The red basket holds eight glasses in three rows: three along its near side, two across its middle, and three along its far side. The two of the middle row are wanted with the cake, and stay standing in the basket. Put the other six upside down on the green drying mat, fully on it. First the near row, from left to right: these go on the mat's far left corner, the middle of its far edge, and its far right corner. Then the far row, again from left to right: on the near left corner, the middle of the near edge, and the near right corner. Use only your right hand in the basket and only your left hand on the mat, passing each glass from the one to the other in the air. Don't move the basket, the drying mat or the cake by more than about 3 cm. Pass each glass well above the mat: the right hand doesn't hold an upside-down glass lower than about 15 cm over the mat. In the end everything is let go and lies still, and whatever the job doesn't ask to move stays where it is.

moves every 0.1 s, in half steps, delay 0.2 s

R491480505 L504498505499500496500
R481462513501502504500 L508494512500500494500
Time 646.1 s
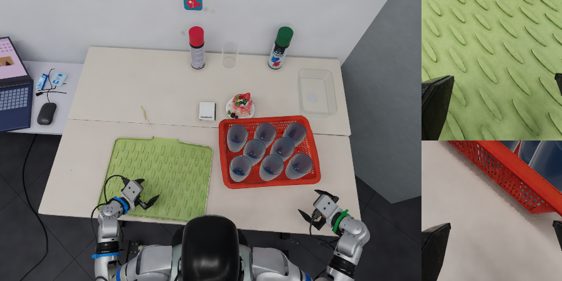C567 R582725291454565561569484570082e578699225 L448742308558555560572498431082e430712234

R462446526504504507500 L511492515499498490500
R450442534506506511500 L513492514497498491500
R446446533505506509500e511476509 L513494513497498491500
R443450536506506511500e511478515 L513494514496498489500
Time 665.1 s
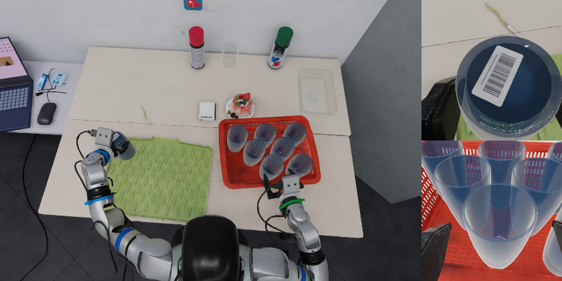C567 R557718315484538591598501518081e574711232 L419725349520560577597499476064e429697272

R494526525 L500518500
R493520523 L500516500
R493512523 L502516499
R493510523 L502516499
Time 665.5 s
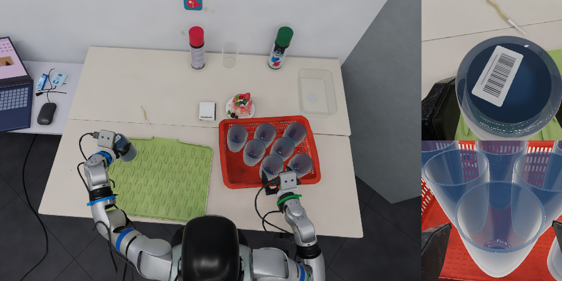C567 R556722319484539591599501517081e574713235 L420729349520560578597499476064e429699272

R495508516 L501512497
R494504515 L501510497
R495500516 L502512499
R494498519 L502514499
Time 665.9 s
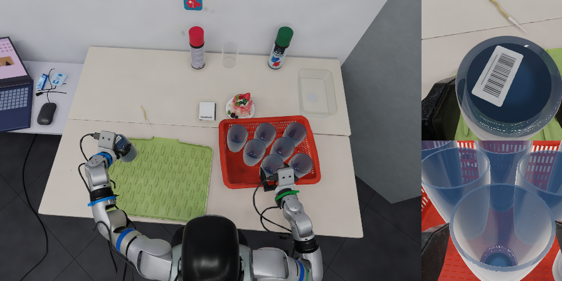C567 R555724322483539591598501518081e573714239 L420730349520560578597499476064e429699272

R496500514 L502514499
R496502512 L503514497
R496500512 L503516497
R495496510 L503516497
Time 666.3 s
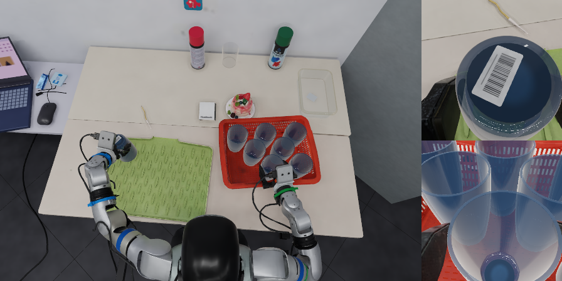C567 R555725325483539591598501518081e573714241 L419730349520559578597499475064e429699272

R498498505 L503516497
L503516497
R497498503 L503516497
R496496501 L503516497
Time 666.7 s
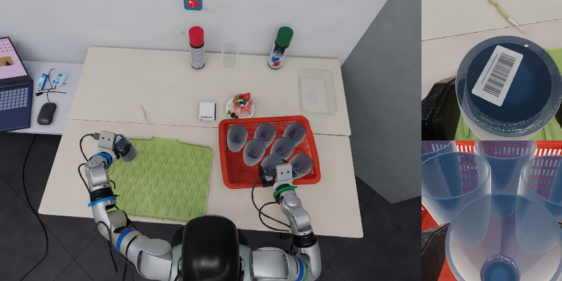C567 R555725326483539591598501518081e573715242 L420730349520559578597499475064e429700272

R496496501 L502516495
R496496501 L502514495
R496496501 L502516495
R498496501 L502516495
L502514495
L502514495
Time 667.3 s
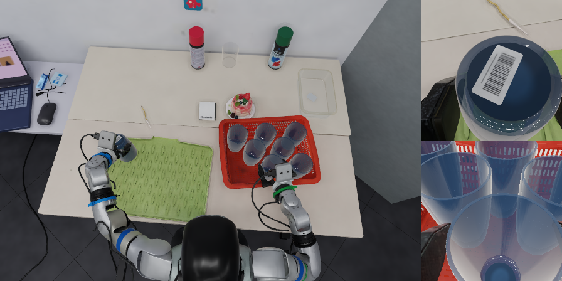C567 R554725326483539591598501518081e573715242 L420730350520558579597499476064e429700272

L501514496
R500498500500500500479 L501514496496498499519
R500500500500500500479 L501514496496498499519
R500500500500500500485 L502512495496500499514
R500500500500500500485
